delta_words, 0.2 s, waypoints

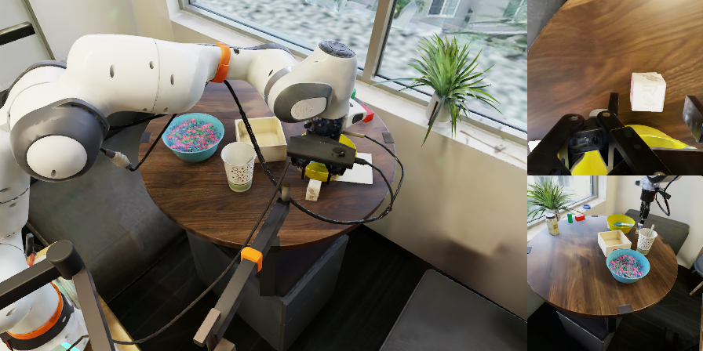R 135 670 626, 0 100 0, -96 0 28, 55. Camera 755, 1 73 69, 100 -1 0

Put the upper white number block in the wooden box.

R down 1 away 1 tipaway 0
